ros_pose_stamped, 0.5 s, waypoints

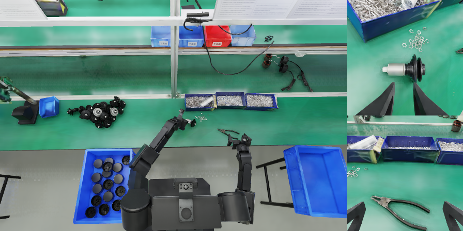R 418 -391 125, 94 0 -35, 1 -100 2, 99. L 536 -53 89, 42 -61 -67, -56 -76 34, 24. Camera 65 58 1302, 39 -2 -92, -2 -100 1
right_pose: {position: {x: 0.4181, y: -0.3909, z: 0.1253}, orientation: {x: 0.821, y: 0.010, z: 0.571, w: 0.006}}
right_gripper: {position: 0.0994}
left_pose: {position: {x: 0.5363, y: -0.0527, z: 0.0892}, orientation: {x: 0.886, y: -0.225, z: 0.303, w: 0.268}}
left_gripper: {position: 0.0238}

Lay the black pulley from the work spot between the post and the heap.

right_pose: {position: {x: 0.4181, y: -0.3907, z: 0.1254}, orientation: {x: 0.821, y: 0.010, z: 0.571, w: 0.006}}
left_pose: {position: {x: 0.5057, y: -0.0629, z: 0.0877}, orientation: {x: 0.887, y: -0.206, z: 0.313, w: 0.269}}
left_gripper: {position: 0.0497}
